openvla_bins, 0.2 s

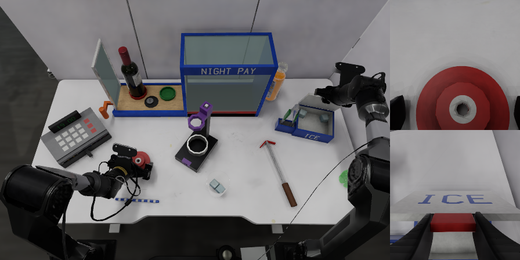R 455 -107 822, 14 -3 99, 97 22 -13, 36. L -209 114 891, 19 -19 96, 96 25 -14, 99. Camera 855, -1 -47 -88

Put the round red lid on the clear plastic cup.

124 149 129 124 128 129 86 128 128 129 128 128 128 254
